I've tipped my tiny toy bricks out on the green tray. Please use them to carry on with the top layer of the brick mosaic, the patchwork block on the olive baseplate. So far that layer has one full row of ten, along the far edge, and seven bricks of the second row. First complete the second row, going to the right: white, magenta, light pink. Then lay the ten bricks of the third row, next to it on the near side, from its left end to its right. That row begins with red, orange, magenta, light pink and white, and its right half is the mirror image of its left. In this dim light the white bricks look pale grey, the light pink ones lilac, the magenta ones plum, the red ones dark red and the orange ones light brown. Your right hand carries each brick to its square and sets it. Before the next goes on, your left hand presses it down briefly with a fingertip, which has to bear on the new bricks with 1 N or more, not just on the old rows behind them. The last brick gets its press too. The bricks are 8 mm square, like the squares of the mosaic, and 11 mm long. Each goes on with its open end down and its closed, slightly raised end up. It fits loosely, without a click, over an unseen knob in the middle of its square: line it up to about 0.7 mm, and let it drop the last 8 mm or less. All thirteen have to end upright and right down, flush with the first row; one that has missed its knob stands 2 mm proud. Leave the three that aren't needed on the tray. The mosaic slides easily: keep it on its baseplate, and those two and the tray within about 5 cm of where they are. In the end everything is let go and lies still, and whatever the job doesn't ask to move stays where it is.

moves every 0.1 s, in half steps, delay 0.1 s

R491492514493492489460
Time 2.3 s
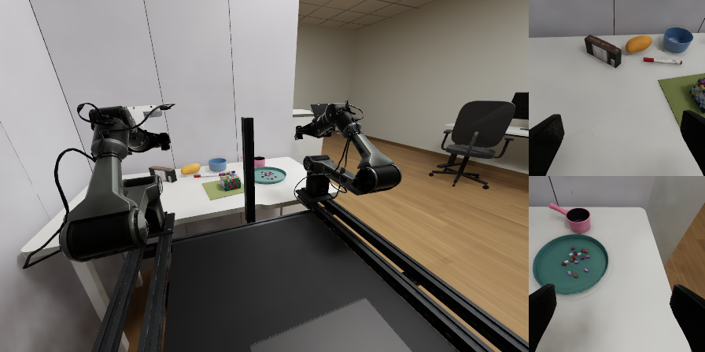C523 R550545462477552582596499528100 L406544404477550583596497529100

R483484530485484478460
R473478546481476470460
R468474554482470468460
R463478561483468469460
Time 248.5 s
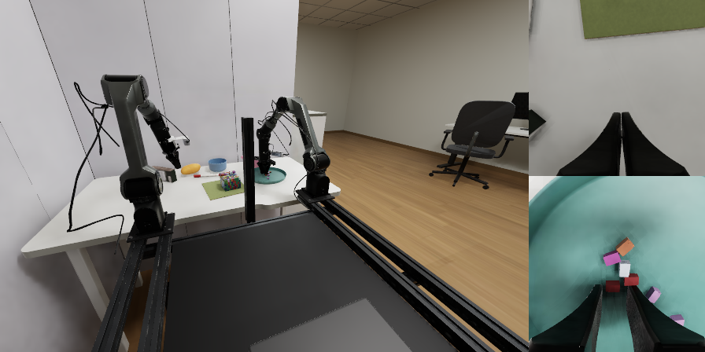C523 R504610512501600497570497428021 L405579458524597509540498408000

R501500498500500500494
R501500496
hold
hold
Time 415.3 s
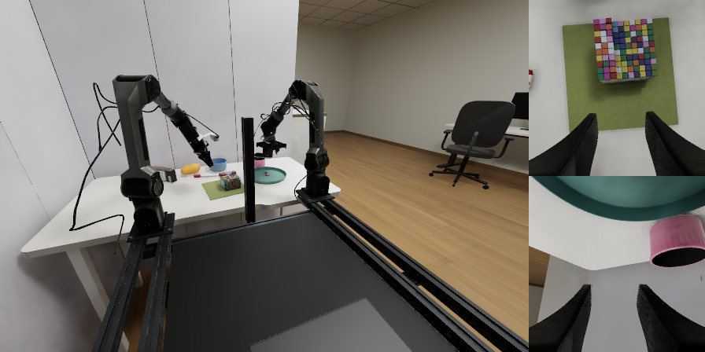C523 R517581522514569571402500519040 L440577465540590515541497409040

L490500499501504504500
L492502499
L494502498
L494502498
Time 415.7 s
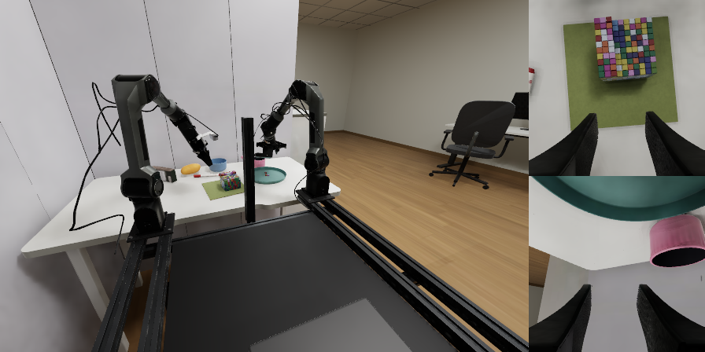C523 R517581522514569571402500519040 L439576464540591515540498409040

L494504498
L496502499
hold
hold
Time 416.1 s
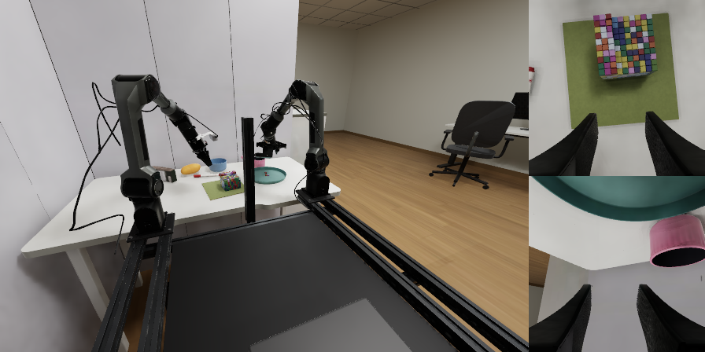C523 R517581522514569571402500519040 L438576464539591515539498408040

hold
hold
hold
hold
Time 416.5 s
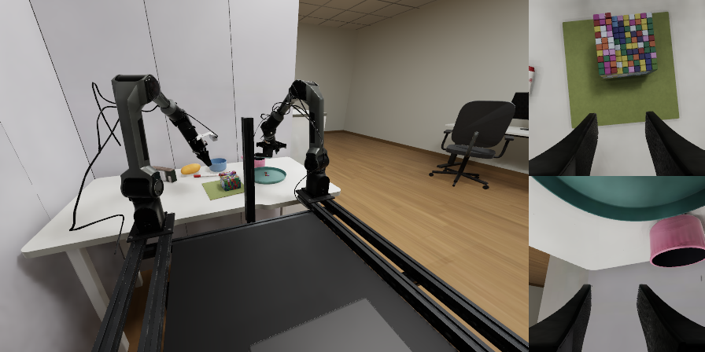C523 R517581522514569571402500519040 L438577464538591515539498408040

hold
hold
hold
hold
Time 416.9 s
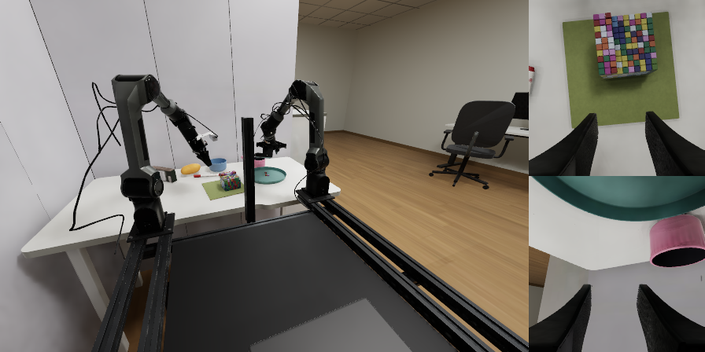C523 R517581522514569571402500519040 L438577464538591515539498408040

hold
hold
hold
hold
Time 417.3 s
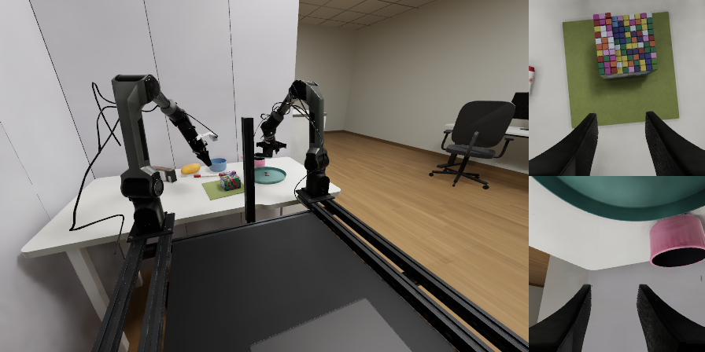C523 R517581522514569571402500519040 L438577464538591515539498408040

done
